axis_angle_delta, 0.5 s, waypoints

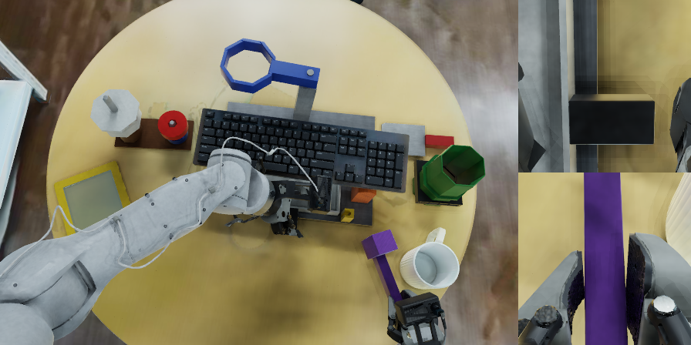R 284 -245 59, 75 34 -57, 41 -91 0, 22. L 424 -32 42, 3 -58 -82, -100 -5 0, 70. Camera 221 22 918, 31 5 -95, 16 -99 0

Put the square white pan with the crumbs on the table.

right position: 0.1 0.0 0.0; rotation: 0.32 -0.33 0.89 0.2; gripper: 0.0
left position: 0.0 0.1 -1.6; rotation: 0.52 -0.13 0.84 0.6; gripper: 6.6
